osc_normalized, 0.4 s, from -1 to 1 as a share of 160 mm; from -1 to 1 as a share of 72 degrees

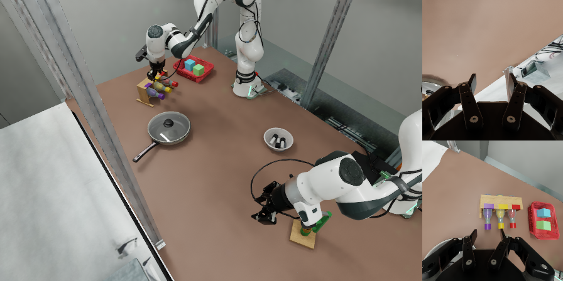R 534 -715 251, -6 -39 -92, -91 -36 21, 65. L 676 244 319, 30 -41 -86, 81 59 1, 59. Camera 1019 443 1100, -39 -52 -76, -80 61 0

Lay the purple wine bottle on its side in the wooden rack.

done
